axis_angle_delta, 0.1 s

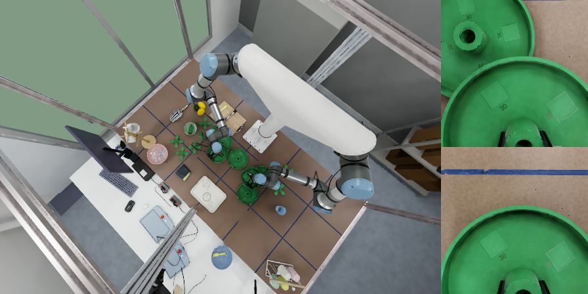R 428 -204 76, 0 0 -100, -1 -100 0, 44. L 385 205 77, 1 0 -100, -1 -100 0, 44. Camera 554 -51 1503, -13 -12 -98, -67 74 0

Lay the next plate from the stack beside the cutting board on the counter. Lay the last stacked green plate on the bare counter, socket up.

right position: 9.8 3.4 -0.6; rotation: 0.99 -0.10 0.12 0.2; gripper: 0.4
left position: 8.4 -7.6 0.0; gripper: 0.4
